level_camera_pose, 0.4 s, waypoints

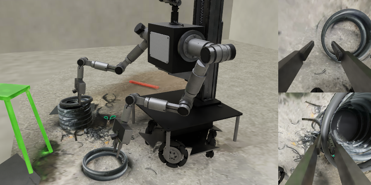R -446 746 1815, -10 99 -6, -43 1 90, 16. L -126 799 1230, -26 96 -12, -41 1 91, 43. Base. Camera 967, 0 34 94, 100 0 0
R389686704490599494457501590016 L468700557474596488459501591043 B500500500

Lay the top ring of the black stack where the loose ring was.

R391674703488599494457500590000 L468700557473596488459500591044
